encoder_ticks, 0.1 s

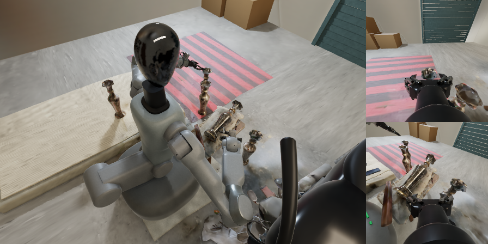R joints -42 21 -13 126 58 -41 8, 435 -147 386, 56 43 -71, 68 -72 11, 96. L joints -1 -22 46 -60 -82 12 10, 714 570 439, 86 -3 -50, -3 -100 0, 96. Camera -247 -588 1479, 35 53 -78, 84 -55 0
1570,2287,1904,3480,2712,1587,2136,96,2040,1800,2570,1365,1119,2189,2163,96

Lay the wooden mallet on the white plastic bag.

1561,2271,1773,3589,2586,1590,2125,97,2040,1800,2570,1365,1119,2189,2163,96
